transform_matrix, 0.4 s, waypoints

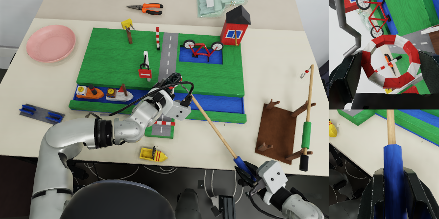R 194 -233 84, 65 60 -47, 68 -74 0, 18. L 408 -29 134, 83 -34 -44, -29 41 -86, 62. Camera 79 -37 660, 42 4 -91, 9 -100 0
right matrix: 0.352 0.676 0.648 0.194 0.317 -0.737 0.597 -0.233 0.881 -0.004 -0.474 0.084; gripper: 0.018
left matrix: -0.479 -0.293 0.827 0.408 -0.845 0.408 -0.344 -0.029 -0.237 -0.864 -0.444 0.134; gripper: 0.062

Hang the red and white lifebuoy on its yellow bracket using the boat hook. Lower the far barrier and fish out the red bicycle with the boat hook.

right matrix: 0.365 0.677 0.639 0.191 0.337 -0.736 0.587 -0.236 0.868 0.001 -0.497 0.083; gripper: 0.001
left matrix: -0.484 -0.290 0.826 0.408 -0.842 0.409 -0.351 -0.030 -0.236 -0.865 -0.442 0.135; gripper: 0.021
